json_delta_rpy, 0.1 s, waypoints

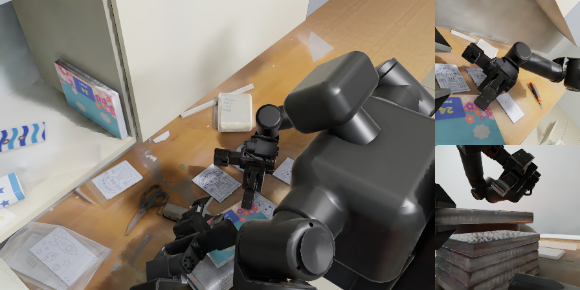R 208 10 124, -42 91 0, 1 1 -100, 18. L 238 113 196, 26 -91 -33, -72 4 -69, 43. Camera -114 528 986, 43 -54 -72, -78 -63 0

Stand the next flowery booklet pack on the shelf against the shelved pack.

{"right": {"position": {"x": -0.3, "y": -3.3, "z": 1.2}, "rotation": {"roll": 0.5, "pitch": 0.0, "yaw": -8.4}, "grip": 0.00}, "left": {"position": {"x": 1.3, "y": -7.1, "z": 6.5}, "rotation": {"roll": -0.2, "pitch": -8.9, "yaw": 2.0}, "grip": 0.41}}
